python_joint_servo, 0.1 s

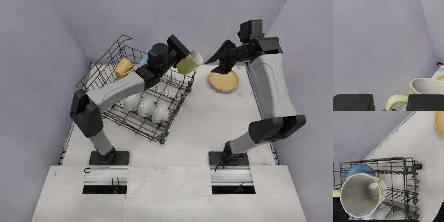R joints 7 86 105 -69 -20 49, 319 -177 337, 56 41 -72, -36 -67 -65, 45. L joints -45 96 83 10 -10 25, 410 -45 341, 81 -58 -5, -54 -72 -44, 8. Camera -191 10 855, 49 0 -87, 0 -100 0
right.servo_j([0.119, 1.497, 1.832, -1.211, -0.349, 0.848])
right.gripper.move(0.045)
left.servo_j([-0.792, 1.678, 1.454, 0.175, -0.171, 0.443])
left.gripper.move(0.008)

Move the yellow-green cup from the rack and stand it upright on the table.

right.servo_j([0.140, 1.510, 1.799, -1.170, -0.333, 0.852])
right.gripper.move(0.044)
left.servo_j([-0.799, 1.664, 1.428, 0.277, -0.132, 0.437])
left.gripper.move(0.000)
